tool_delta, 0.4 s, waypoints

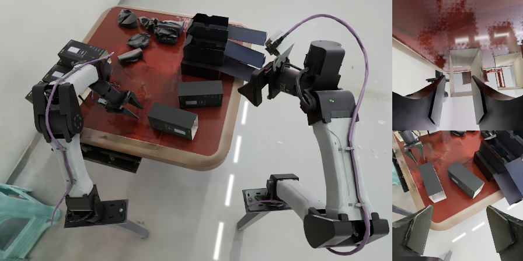R 148 509 440, -69 32 65, 69 1 72, 87. L -252 787 521, 46 89 -8, 35 -9 93, 41. Camera 861, -1 88 48, 100 2 0

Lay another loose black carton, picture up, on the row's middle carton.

R500500500500499501500 L492487499507494498499
